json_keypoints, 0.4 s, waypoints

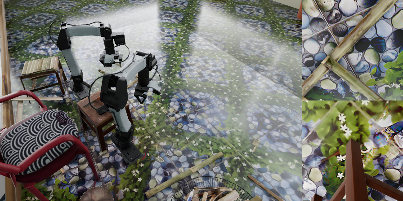R 208 -194 342, -1 0 -100, -80 -60 0, 94. L 230 174 339, 1 0 -100, -82 57 0, 97. Camera -249 -813 1072, 45 55 -71, 77 -63 0
{"right": {"points": [208.2, -194.7, 461.7, 253.3, -160.2, 341.6, 161.9, -228.2, 341.8]}, "left": {"points": [229.2, 174.2, 459.4, 182.0, 208.0, 339.2, 277.8, 140.9, 339.6]}}

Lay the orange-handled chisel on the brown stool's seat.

{"right": {"points": [208.6, -194.5, 461.9, 253.8, -159.8, 341.7, 161.6, -228.3, 342.1]}, "left": {"points": [241.4, 185.9, 463.6, 191.7, 217.1, 343.5, 292.0, 154.8, 343.7]}}
